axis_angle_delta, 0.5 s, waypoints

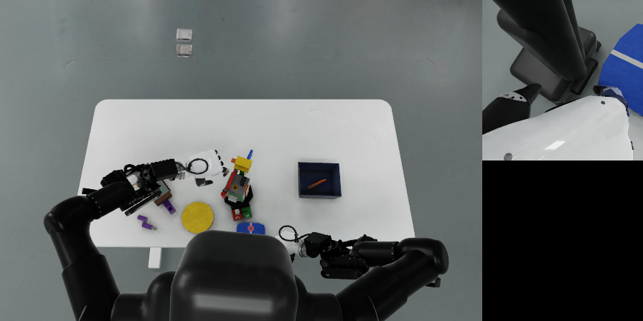R 164 -126 21, -49 41 -77, 83 50 -25, 62, tips -18 107 204, -16 188 217, -32 110 174, -53 115 167, -72 125 156. L 413 49 151, -18 -29 -94, 42 -89 19, 39, tips 30 111 190, 32 184 200, 39 126 149, 60 131 142, 82 135 135. Camera 15 -40 1221, 40 1 -92, -2 -100 -2

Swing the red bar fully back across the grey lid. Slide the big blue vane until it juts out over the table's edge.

right position: 0.0 0.0 0.0; gripper: 6.8; thumb: 0.0 0.1 0.0; index: 0.0 0.0 0.0; middle: 0.0 0.0 0.0; ring: 0.0 0.0 0.0
left position: 3.6 1.2 -1.3; rotation: -0.43 0.42 0.80 20.7; gripper: 3.8; thumb: 0.0 0.0 0.0; index: 0.0 0.0 0.0
